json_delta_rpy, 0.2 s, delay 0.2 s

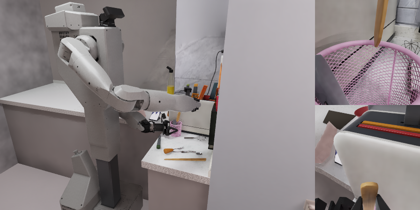R 525 153 249, -49 81 -31, 87 47 -15, 13. L 478 172 54, 92 39 -6, 40 -92 0, 82. Camera 803 -1135 717, -31 89 -34, 94 33 0

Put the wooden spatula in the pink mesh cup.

{"right": {"position": {"x": 2.5, "y": 2.6, "z": -25.5}, "grip": 0.00}, "left": {"grip": 0.85}}
